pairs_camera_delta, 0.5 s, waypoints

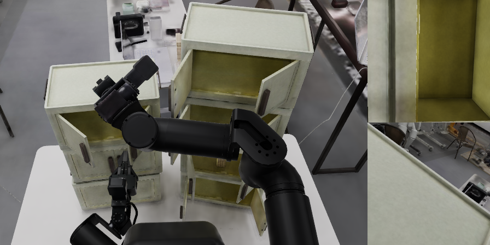R -216 -95 935, -34 -24 91, 61 67 41, 0. L -184 109 1064, -1 -82 57, 100 0 3, 0. Camera 1188, 2 -69 -72

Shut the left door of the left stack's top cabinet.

R: position x=-1 y=+7 z=+5 rotation rx=-1.2 ry=+0.6 rz=-0.8 | L: position x=-56 y=+43 z=-125 rotation rx=+8.9 ry=+0.4 rz=+0.4
